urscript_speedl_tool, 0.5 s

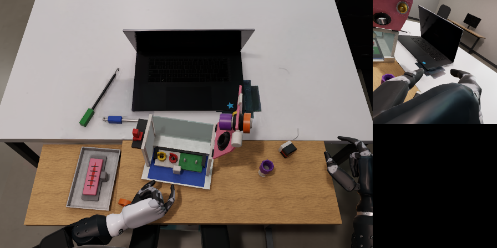R 351 680 296, -65 17 74, 65 -38 65, 41, tips 10 89 164, 11 150 178, -5 101 117, -19 108 113, -38 117 110. L -68 807 242, 27 26 93, 96 -9 -25, 43, tips 10 99 159, 11 163 162, 26 112 111, 34 109 111, 57 108 108. Camera 880, 0 88 47, 100 0 0

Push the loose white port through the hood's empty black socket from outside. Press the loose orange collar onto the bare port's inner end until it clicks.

speedl(in_tool([-0.022, -0.025, 0.042, 0.27, -0.22, -0.09]), a=5) # right
rq_move(64) # right
set_thumb([0.000, 0.000, 0.000]) # right
set_index([0.000, 0.003, 0.000]) # right
set_middle([0.000, 0.000, 0.000]) # right
set_ring([0.000, 0.000, 0.000]) # right
set_little([0.000, 0.000, 0.000]) # right
speedl(in_tool([-0.002, -0.084, -0.091, -0.07, 0.14, 0.04]), a=5) # left
rq_move(15) # left
set_thumb([-0.001, -0.007, 0.001]) # left
set_index([-0.001, 0.011, -0.001]) # left
set_middle([0.000, 0.000, 0.000]) # left
set_ring([0.000, 0.000, 0.000]) # left
set_little([0.000, 0.000, 0.000]) # left
